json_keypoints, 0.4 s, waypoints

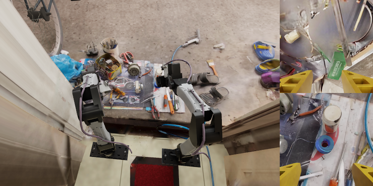R 417 -83 154, 63 20 -75, 30 -95 0, 61. L 301 340 46, -3 16 -99, -74 -67 -9, 35. Camera -132 33 924, 50 3 -87, 9 -100 2
{"right": {"points": [342.1, -106.2, 244.5, 405.2, -44.0, 154.1, 429.2, -121.1, 153.9]}, "left": {"points": [304.5, 320.9, 164.3, 280.8, 322.1, 43.5, 321.2, 358.5, 48.3]}}

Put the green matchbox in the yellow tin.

{"right": {"points": [342.8, -106.0, 245.4, 405.8, -43.5, 154.9, 430.0, -121.3, 154.7]}, "left": {"points": [300.6, 324.3, 162.5, 276.0, 325.1, 41.9, 316.8, 361.5, 46.2]}}
